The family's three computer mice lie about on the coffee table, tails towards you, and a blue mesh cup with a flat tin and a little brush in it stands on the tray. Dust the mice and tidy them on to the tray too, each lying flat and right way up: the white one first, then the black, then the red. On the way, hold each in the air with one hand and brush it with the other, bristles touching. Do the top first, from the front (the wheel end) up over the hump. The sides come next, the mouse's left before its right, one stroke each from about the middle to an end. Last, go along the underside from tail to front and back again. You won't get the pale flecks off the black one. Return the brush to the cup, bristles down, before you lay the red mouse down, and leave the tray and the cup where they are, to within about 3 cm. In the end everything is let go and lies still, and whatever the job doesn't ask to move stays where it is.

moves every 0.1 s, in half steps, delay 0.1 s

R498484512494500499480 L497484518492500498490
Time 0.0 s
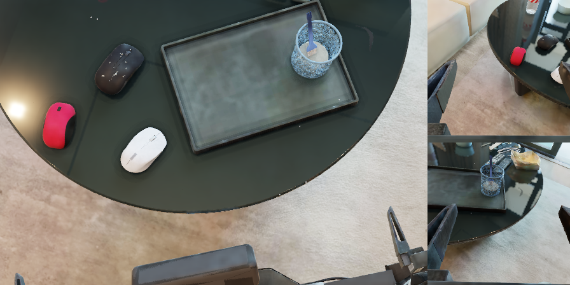C577 R581699276474519595595489528100 L422700245481522596598496521101

R495468526490500498480 L495468536484502497490
R492466543486500497489 L493472558481502494495
R489476555482500497500 L492488570479502494500
R489484555480500496500 L491504569477502493500
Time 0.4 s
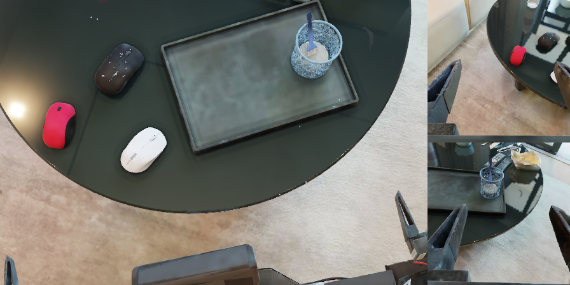C577 R580693282475524594595489529080 L420695253481532593598496521091

R488496559482500497500 L495516568478504496500
R488506561484500497500 L497526569482506497500
R490516563483500495500 L501534569480510496500
R496512540489502496500 L502524543486506497500
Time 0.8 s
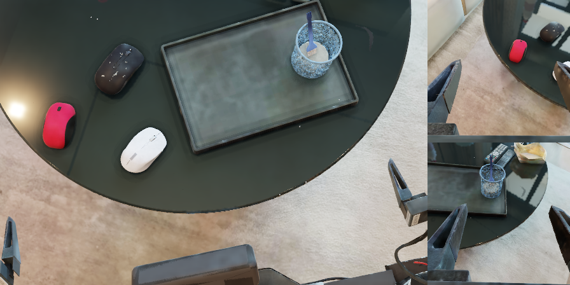C577 R577692293475535590595491530080 L419699266485545588598497518091

R490514543490500498500 L513524539490510500500
R483514556488496498500 L525526550489520502500
R483520558484496497500 L527534550485522501500
R480522559486496497500 L532532547487524502500
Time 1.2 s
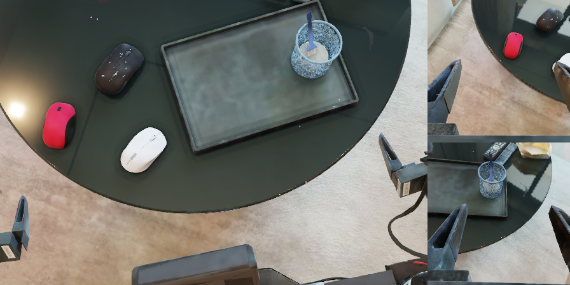C577 R575694301475541588595491531080 L421704274491551585599499512091

R478526563487494495500 L540530547489526502500
R479524555489492496500 L537528540490524500500
R477528555488492498500 L542528537491524502500
R476530561488494498500 L546530537491526502500
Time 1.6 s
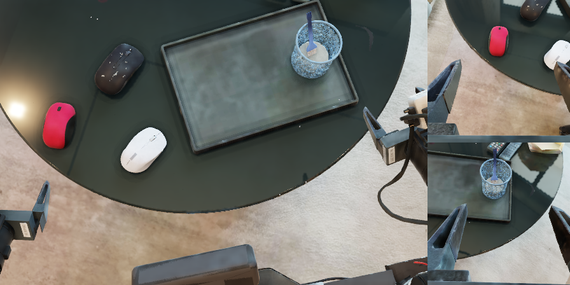C577 R571699314472550582593492536080 L428711284505559581600501493091

R477524555492494498500 L544530533491524502500
R474532552490492498500 L545530531493524503500
R473536556490492498500 L553532533493528503500
R476530552492492498500 L547532530494526501500
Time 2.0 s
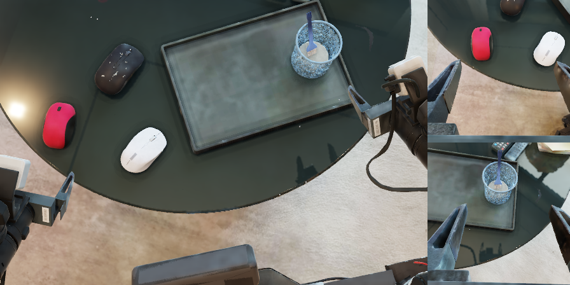C577 R566704325470555578591493540080 L436717290516564575597504477091

R476536550490494498500 L550534528494524501500
R476536552490494498500 L553538529493526503500
R476534550492494498500 L554536527493526503500
R479538547490494498500 L552540524496524501500
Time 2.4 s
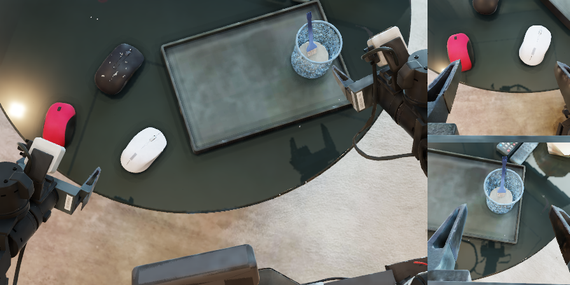C577 R562709335467559574589494544080 L446724295527568568592504460091

R479538547490494498500 L554542525496524501500
R478540549492496498500 L556550525491524502500
R486526530 L537528517496514499500
R486528528494496499500 L533532517496512499500
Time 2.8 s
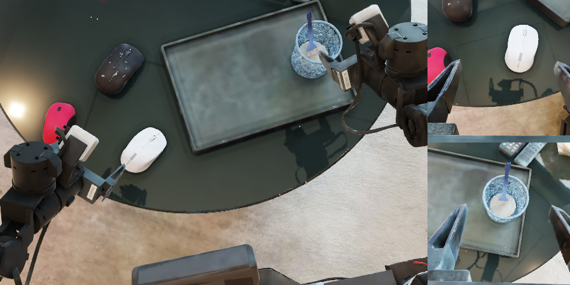C577 R558716344466563570588496547080 L455733300535571561584504447091

R484534538492496498500 L539544520494516501500
R483534546494496499500 L545554521492518500500
R488532528494498499500 L532536514496512499500
R491524523 L522528512496506499500
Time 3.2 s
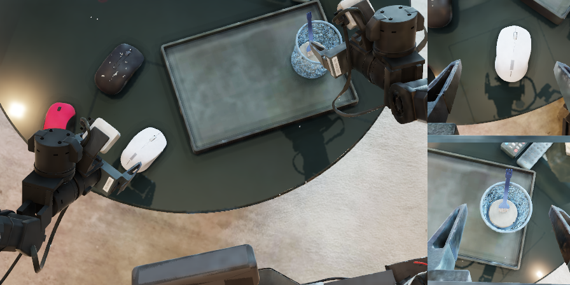C577 R555722351465566566587497549080 L461741303540574554579502439091

R492522521496498499500 L518528514496504499500
R492520521 L515528515496504499500
R495518517496500499500 L514526511498504502500
R496518511 L513518509498504500500
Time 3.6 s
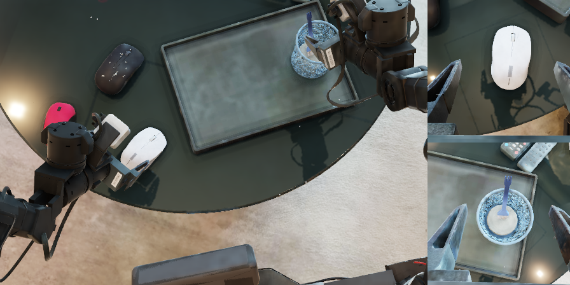C577 R554726356465567565587498549080 L464747306540576551578501437091

R496512511 L511514506
R496510509498498500500 L509510508
R496510509 L509510506498504500500
R496510509 L509510506
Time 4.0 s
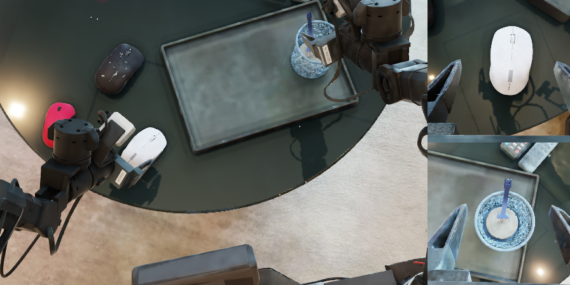C577 R553728358465568564587498549080 L465750307541577550577501436091

R497510507498500500500 L511510506
R499508504 L508508502
L506502501
L504498501
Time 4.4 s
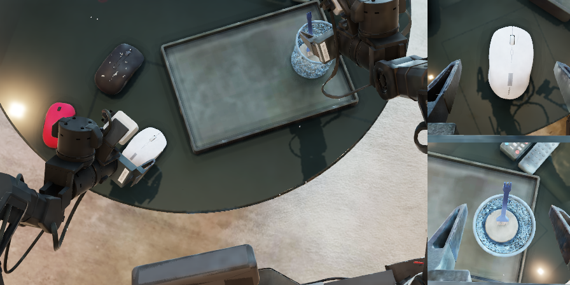C577 R552729359465569564587498549080 L466752308541577548576500435091

L504496501
L504498501
L504498501
L504498501
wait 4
R490512520502502502460 L500522492500504500491
R481524535503502505460 L499542485500508500491
R479530537503502507461 L496554479496508501495
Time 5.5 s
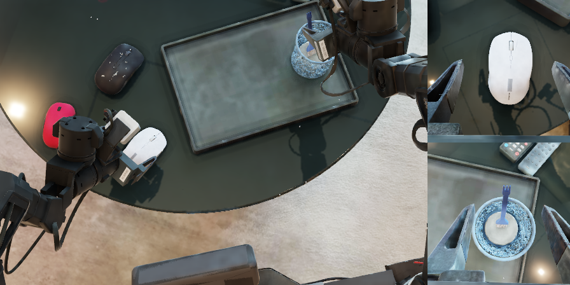C577 R552730361465568564587499549056 L467753308543575549574501433085

R486520522503502505480 L493538484496504501500
R491518513502500502492 L493526495
R493522507 L494526497
R495520505 L495530495
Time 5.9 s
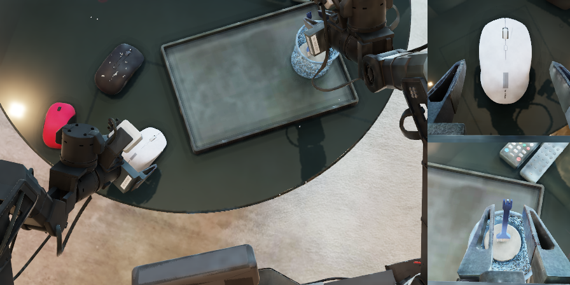C577 R550735365464567565588500548027 L467759306545576547572500431083

R495520503 L495528493
R493518503 L494522497
R494516501 L494518497
R496514501 L494518497
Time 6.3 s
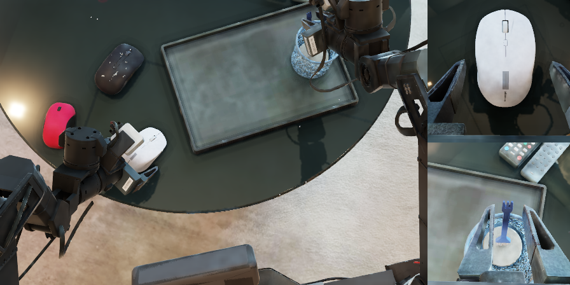C577 R549739366464567565588500548027 L467764306545576547572500431083

R495514503 L494518497
R496512501 L494516497
R496506499 L494510497
L496504497
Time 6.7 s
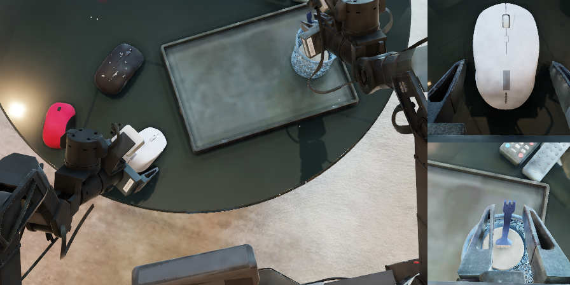C577 R549742367464567565588500548027 L467767306545576547572500431083

L496502499
L496502499
L496502499
hold
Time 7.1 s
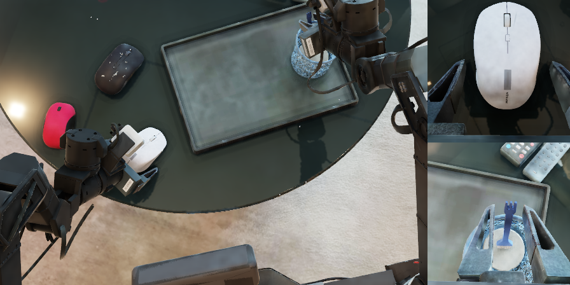C577 R548741367464567565588500548027 L467767306545576547572500431083

hold
hold
R500500500502502500473 L500500498498502502460
R500500502502502500473 L500500498498500502460
R500502498500500500488 L500498502500500500460
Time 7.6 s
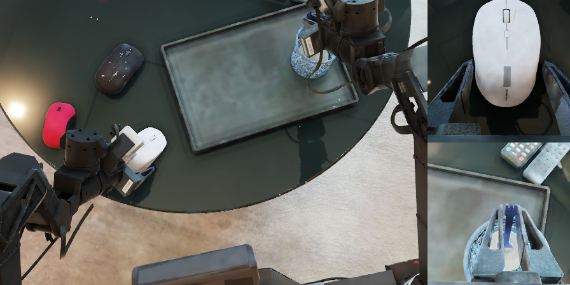C577 R548741367463566566588501548009 L466768305544577546572500430064

R502502500500500500495 L501496504502500498460
R502502500500500500495 L502498502500500500460
R502500500500500500495 L500498502500500500460
R502476500 L500486502
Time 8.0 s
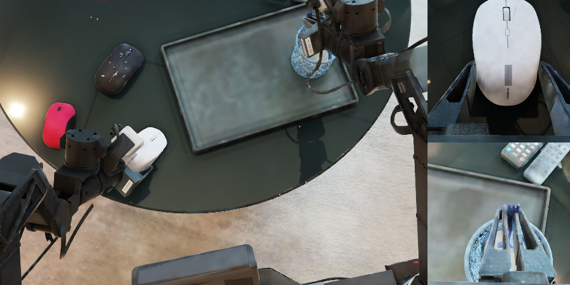C577 R548741367463565566588501548006 L466768305544577545572500430060

R502450500 L500472502
R500430500 L501460504503498496490
R498412508 L505456505503496493490
R498410508 L506458501503496493490
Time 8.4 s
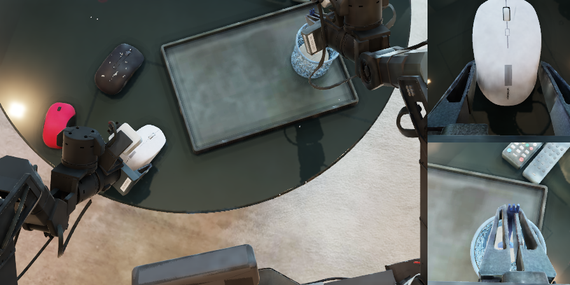C577 R548734366464567564588501548006 L466763306545577546573499431060

R499442504 L502474498
R484446497 L504474499501496494490
R472440486 L508470502500494490490
R461430482500496502495 L512462502502494488490
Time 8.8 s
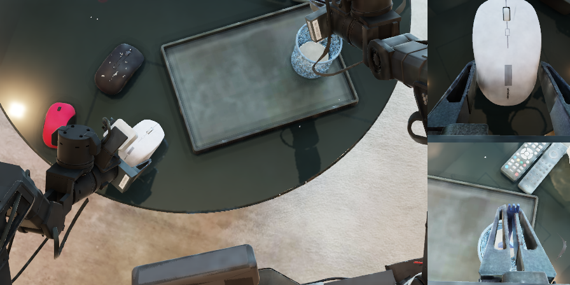C577 R547722365464567565588501548006 L466757306546574549575497434060

R451434480501492506495 L513460505502494488490
R443446477500490510495 L515462505502494490490
R435460469498488512495 L515462507504494491490
R457474479498492508495 L511474504503498493490
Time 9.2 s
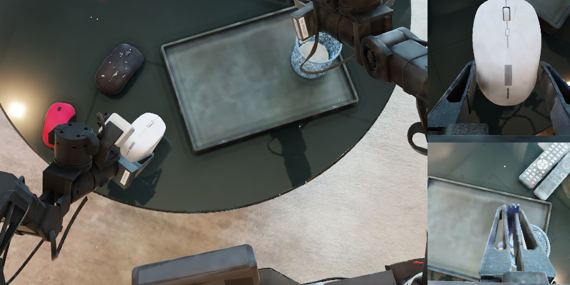C577 R538711361458566563585505552006 L469751307549570552578491438060

R457474479499492506495 L511474504503498493490
R448470474497490507495 L513470505502494490490
R433464467496488511495 L517462507504494491490
R455470479498492508495 L513472507503496494490
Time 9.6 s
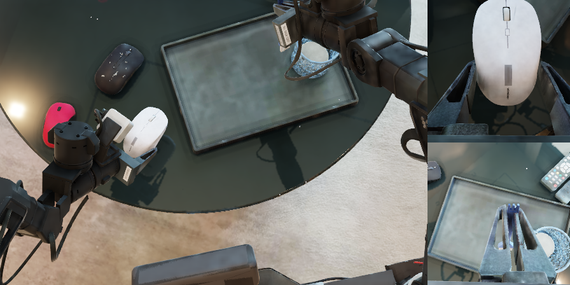C577 R528708356452566558582511556006 L470746309551567554580487441060

R457472479498492508495 L513474507503496493490
R446470473498490510495 L515468509504494491490
R433464467498486512495 L516462511504494489490
R456472477498490508495 L513472509503496493490
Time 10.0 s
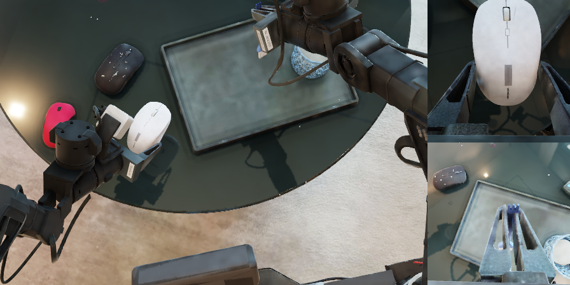C577 R519703351445564553578517561006 L473741310553563557581483444060

R457472479498492508495 L513472509505496493490
R448470474496490509495 L517468509504496491490
R433464467498486512495 L518460512504494491490
R456476477498492508495 L513470509503496494490
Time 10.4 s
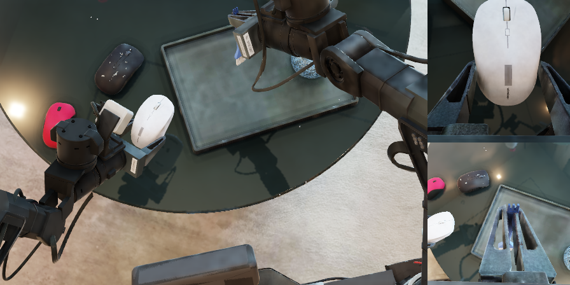C577 R509697346438562548573522565006 L475736311554560560582479447060

R458476477498492508495 L513470507503496493490
R448472472497490507495 L515468509504494491490
R433464467496488511495 L518462512506494489490
R454476477497492507495 L513470509505496493490
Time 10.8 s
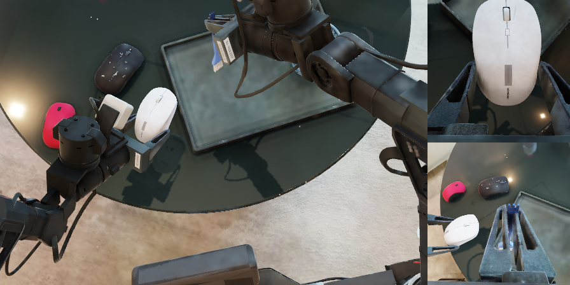C577 R500691341432559543567528569006 L477731313555556562583475450060

R456486477499492506495 L513472507503496494490
R445488471496490509495 L515466509502496492490
R434488465496488511495 L518460510504496491490
R454490477497490507495 L513470509505496495490
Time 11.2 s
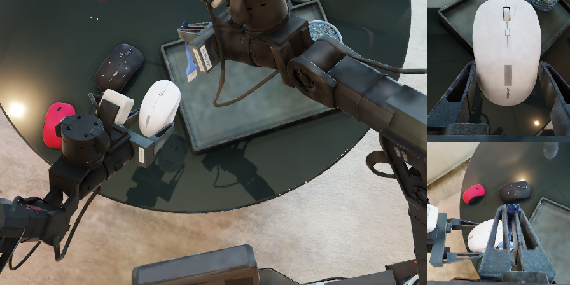C577 R490688335426556538562533572006 L479726314555553565583471453060

R461496480499494504495 L509480504
R465500483499496504495 L507484503
R463504479 L507484503
R472504486 L506486503
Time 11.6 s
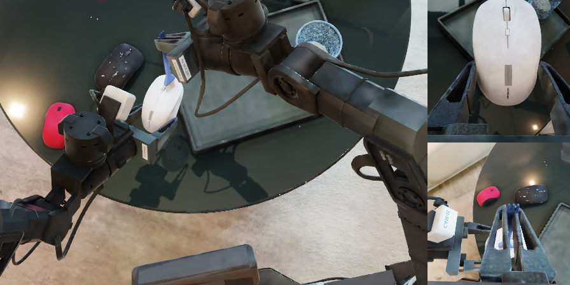C577 R483688331423554533557536574006 L481723315555551566584471453060

R476500489 L506488503
R479498492500498502495 L506488503
R481498492 L506490503
R485500493499498504495 L504490501
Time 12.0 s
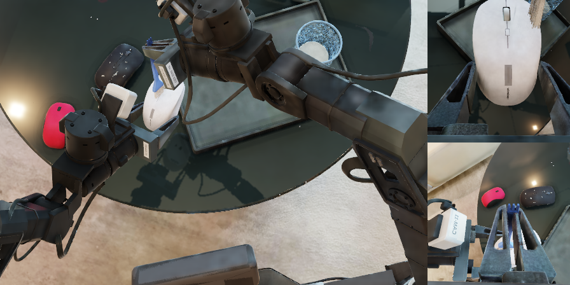C577 R479689329422554533556536574006 L481722315555551566584471453060

R483500491 L504490501
R485500491 L504490501
R487502493 L504490503
R494500497 L502492502
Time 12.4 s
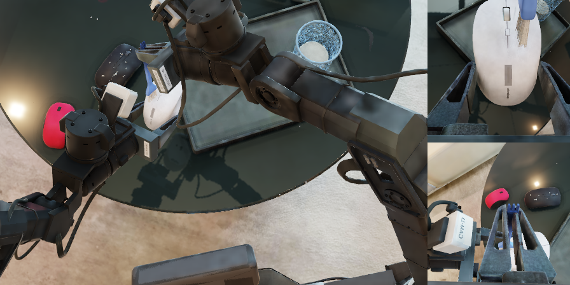C577 R476689328421553532555538574006 L482721316555551566584471453060

L502492500
R498496500 L502494500
R498496502 L502494500
L502496500
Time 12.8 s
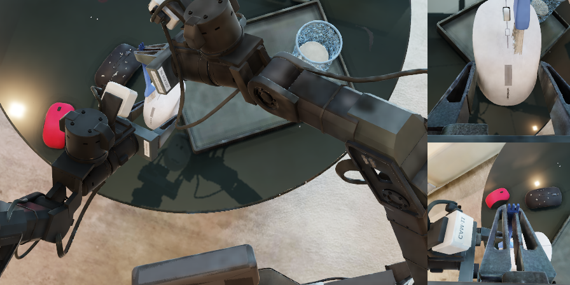C577 R476689328421553532555538574006 L482721316555551566583471453060

hold
hold
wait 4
R512502521
R521502539
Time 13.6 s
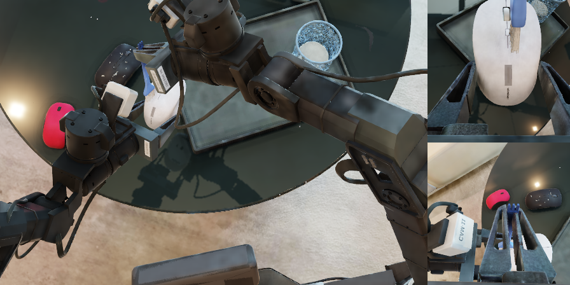C577 R476688328421552532555538575006 L482721316555551566583471453060

R526504546
R523512537
R518518524
R517522518
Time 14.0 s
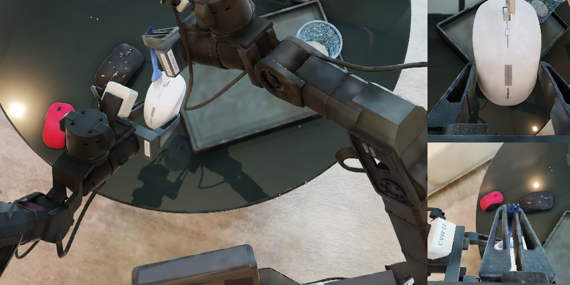C577 R479689334421552532555538574006 L482721316555551566583471453060

R515522515
R514518513
R514516513
R512514512
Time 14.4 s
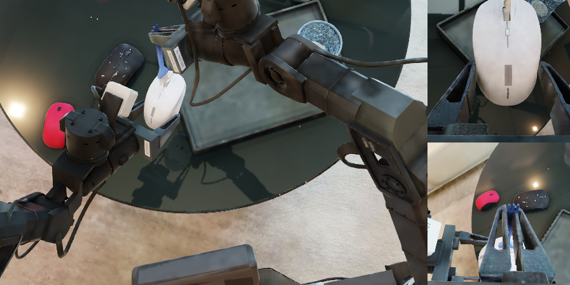C577 R481692336421552532555538574006 L482721316555551566583471453060

R512514512
R512514512
R510510510
R507508505
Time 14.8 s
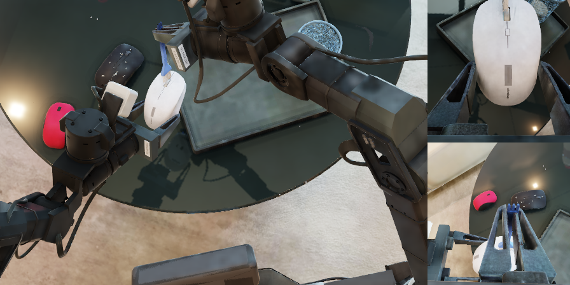C577 R482693338421552532555538574006 L482721316555551566583471453060

R506506503
R506506503
R506506503
R506506503
R504506503
R504506503
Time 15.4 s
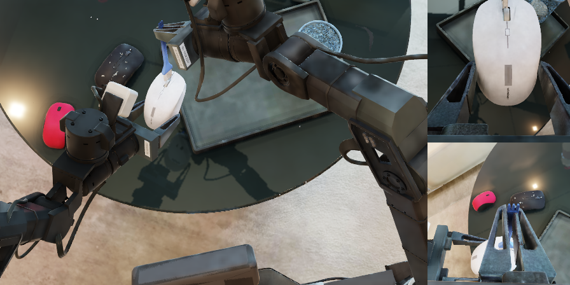C577 R482694338421552532555538575006 L482721316555551566583471453060

R502504500
R502504500
R500504500
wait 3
R498498498
R497494495
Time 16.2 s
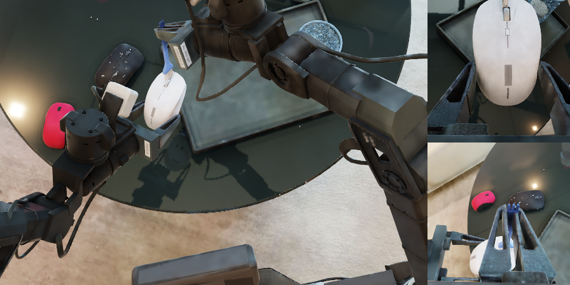C577 R483694339421552532555538574006 L482721316555551566583471453060

R491494486
R486494477
R480492466
R475494459
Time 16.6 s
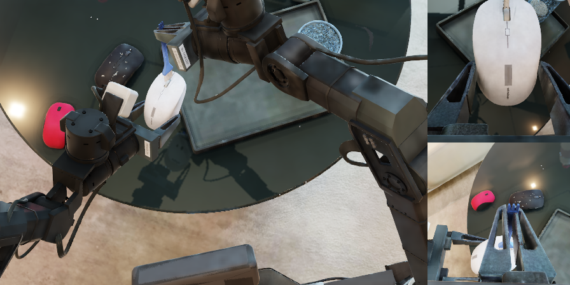C577 R482694337422553533556537574006 L482721316555551566583471453060

R474496454
R474498454
R475502450
R475506448
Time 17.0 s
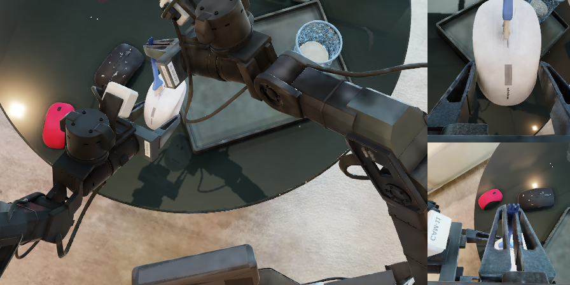C577 R478693330421552533556537574006 L482721316555551566583471453060

R479512451
R483516454
R483486472
R485454491
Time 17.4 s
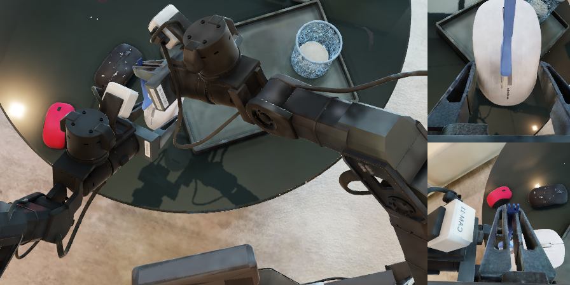C577 R475694324421551533555537574006 L482721316555551566583471453060

R504450519497502506495 L500500500524524531490
R521458537493504513495 L499506496549548563490
R540476547490506510495 L499508496555554572490
R544476547490508510495 L499508496555552572490
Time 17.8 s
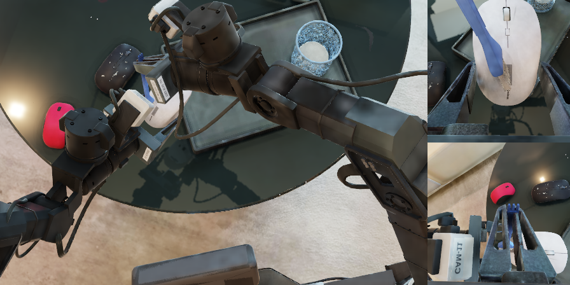C577 R477692325421554529555542572006 L482719316555550567573510432060

R541478541489506512495 L499510496555552572490
R542480537489506512495 L499510496555554572490
R538492534490508510495 L499510494555554572490
R533502529490506510495 L499510496552550569490
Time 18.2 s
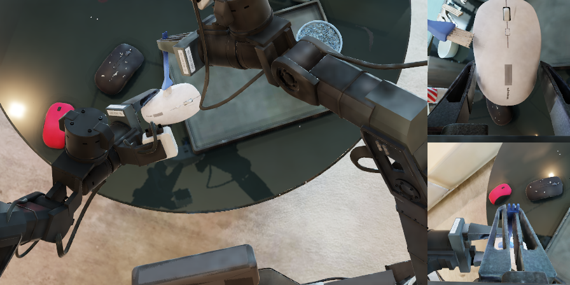C577 R485691333419553527556552565006 L482719316555550567520570432060

R517500516495504507495 L499510496529530540490
R504504503 L499510496506508511490
R493506493 L499508496
R490510488 L499510494
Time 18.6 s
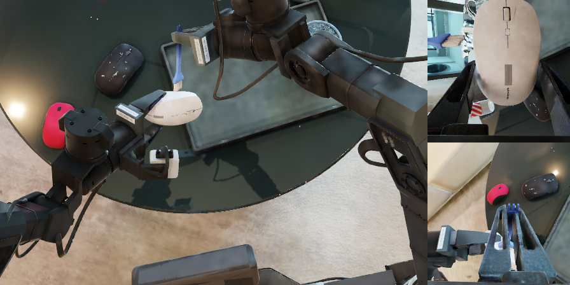C577 R489694336419552527556556561006 L482719316555550567491584446060

R488506488 L499512494
R490502490 L499510494
R490502488 L501508496
R490502488 L500504498
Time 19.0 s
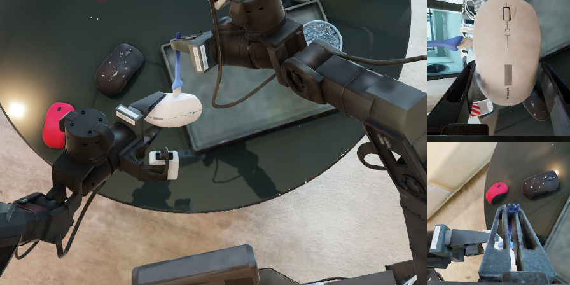C577 R488697335419551527556556561006 L482720316555551567490583445060

R489502486
R488498488
R490496488
R492494490 L502498502
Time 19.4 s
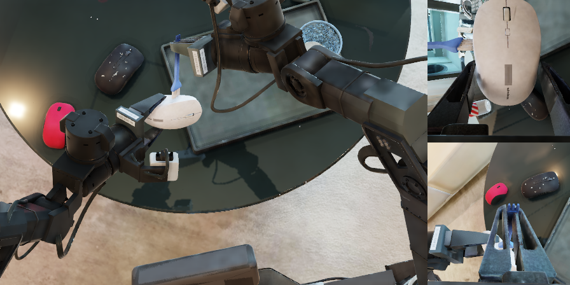C577 R488698334418550528556556562006 L482721315555552566490582444060

R492494490 L502496502
R492494490 L500496502
R492494490 L500496502
R493496493
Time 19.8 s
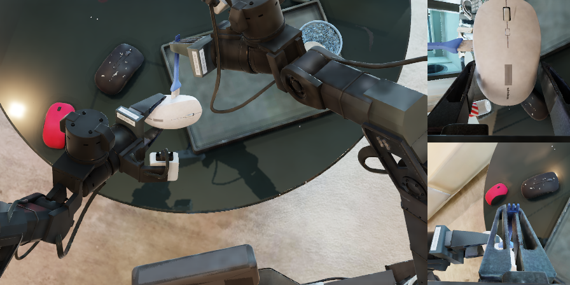C577 R488698334418550529556556562006 L482721315555552566490582444060

R495498495
R497498495
R497500495
hold
